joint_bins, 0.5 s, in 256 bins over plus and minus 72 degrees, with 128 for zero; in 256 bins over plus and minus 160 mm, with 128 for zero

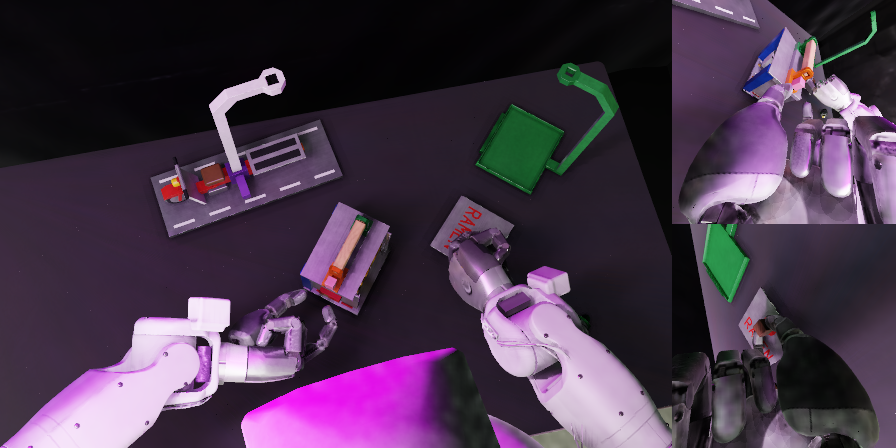R joints -8 -35 72 110 132 10 15, 403 -261 40, 64 -53 -56, -69 -71 -13, 16, tips -46 -81 198, -45 -105 197, -28 -77 98, -6 -78 91, 12 -85 82. L joints 62 -60 -2 108 116 -39 -24, 345 28 140, 67 -71 -21, -71 -70 11, 30, tips -47 78 196, -46 115 196, -26 79 99, -6 81 93, 13 87 83. Camera 172 34 1059, 29 -6 -96, -21 -98 0

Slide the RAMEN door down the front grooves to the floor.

110 116 127 142 108 123 105 0 128 128 128 128 128 128 128 128 128 128 128 128 128 128 128 128 128 128 128 128 128 128 86 128 128 128 128 128 128 128 128 128 128 128 128 128 128 128
